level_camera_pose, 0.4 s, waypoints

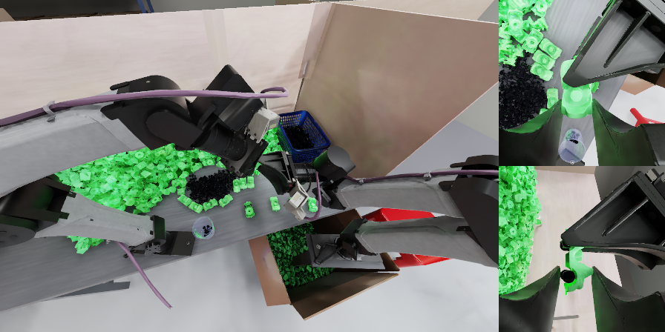R 16 315 250, -98 -13 -11, 14 -99 -8, 33. L -10 311 233, 48 79 39, 65 -2 -76, 31. Camera 569, -1 79 61, 100 2 0
R504579313402487489514401492033 L497578308548579539565498424031

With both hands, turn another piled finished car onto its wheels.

R504579313401487491514401492028 L498578309547579540566499425000
